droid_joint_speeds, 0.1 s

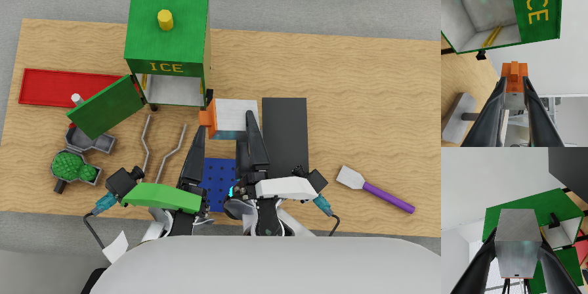R joints -15 -5 47 -8 115 -4 -46, 310 -10 193, 99 13 -8, -11 24 -96, 34. L joints 0 4 -31 -29 -80 35 -15, 288 57 214, 97 -17 -16, 11 -25 96, 18. Camera 131 24 811, 24 0 -97, 1 -100 0

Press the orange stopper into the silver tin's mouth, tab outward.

[0.48, -0.80, -0.08, -0.77, 0.28, 0.27, 0.49, 1.00, 0.00, 0.00, 0.00, 0.00, 0.00, 0.00, 0.00, 0.53]
